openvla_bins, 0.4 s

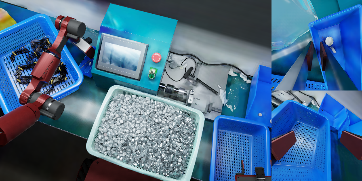R 449 275 890, 27 -46 85, 93 -11 -36, 92. L -237 -189 1207, 18 25 95, 73 61 -30, 13. Camera 1096, 0 -37 -93

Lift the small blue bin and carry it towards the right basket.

128 128 128 128 128 128 255 128 129 128 128 128 128 25
